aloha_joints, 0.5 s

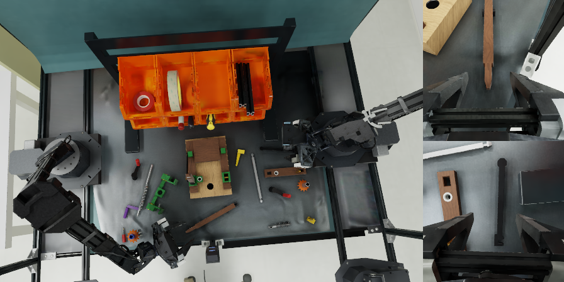R joints 15 -36 74 -16 29 35, -23 -283 67, 3 40 -91, 99 -12 -2, 55. L joints -56 33 15 -109 -59 52, -274 80 42, 33 -76 -56, -92 -40 0, 54. Camera -198 -10 1043, 22 -1 -98, -8 -100 0
[-0.972, 0.573, 0.255, -1.902, -1.021, 0.905, 0.97, 0.269, -0.622, 1.295, -0.277, 0.509, 0.618, 0.97]

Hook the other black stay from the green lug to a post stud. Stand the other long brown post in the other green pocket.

[-0.968, 0.563, 0.253, -1.906, -1.019, 0.911, 0.99, 0.264, -0.605, 1.307, -0.269, 0.505, 0.598, 0.99]
